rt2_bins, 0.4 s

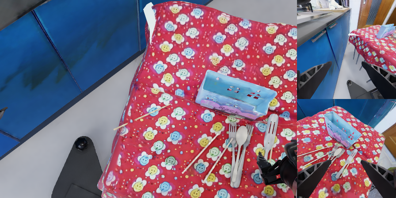R 382 -320 149, 53 25 -81, 63 -75 19, 82. L 257 404 158, 77 -30 -56, -37 -93 -1, 82. Camera 158 -62 950, 29 11 -95, 34 -94 0

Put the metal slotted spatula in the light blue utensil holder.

0 130 124 124 112 144 135 0 128 128 128 128 128 128 0
